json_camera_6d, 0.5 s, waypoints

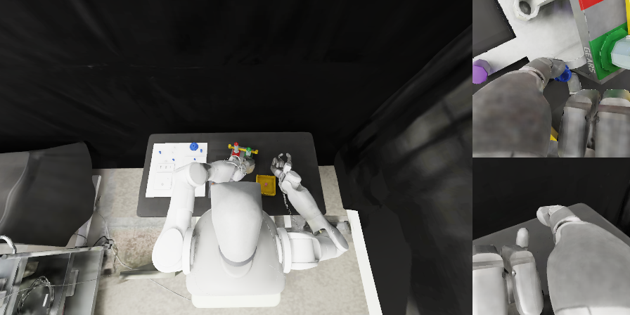R 287 -19 1159, 27 -91 32, 72 -3 -69, 25, tips -40 -79 197, -38 -108 196, -19 -77 100, 0 -79 94, 19 -84 81. L 65 42 1278, -13 -29 95, 98 -19 7, 11, tips -39 88 192, -38 107 193, -17 76 101, 2 78 95, 22 81 85. Camera 1268, -1 -37 -93
{"right": {"position": [0.287, -0.019, 1.159], "rotation": [-0.634, -0.418, -0.650, 0.725, -0.030, -0.688], "gripper": 0.025, "thumb": [-0.040, -0.079, 0.197], "index": [-0.038, -0.108, 0.196], "middle": [-0.019, -0.077, 0.100], "ring": [0.000, -0.079, 0.094], "little": [0.019, -0.084, 0.081]}, "left": {"position": [0.065, 0.042, 1.278], "rotation": [-0.159, -0.937, -0.312, 0.979, -0.191, 0.073], "gripper": 0.011, "thumb": [-0.039, 0.088, 0.192], "index": [-0.038, 0.107, 0.193], "middle": [-0.017, 0.076, 0.101], "ring": [0.002, 0.078, 0.095], "little": [0.022, 0.081, 0.085]}}

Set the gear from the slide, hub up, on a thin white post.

{"right": {"position": [0.287, -0.019, 1.159], "rotation": [-0.633, -0.420, -0.650, 0.726, -0.030, -0.687], "gripper": 0.026, "thumb": [-0.040, -0.079, 0.197], "index": [-0.037, -0.108, 0.195], "middle": [-0.019, -0.077, 0.100], "ring": [0.000, -0.079, 0.094], "little": [0.019, -0.084, 0.081]}, "left": {"position": [0.064, 0.033, 1.259], "rotation": [-0.161, -0.937, -0.311, 0.979, -0.193, 0.073], "gripper": 0.000, "thumb": [-0.039, 0.088, 0.192], "index": [-0.038, 0.107, 0.193], "middle": [-0.017, 0.076, 0.101], "ring": [0.002, 0.078, 0.095], "little": [0.022, 0.081, 0.085]}}
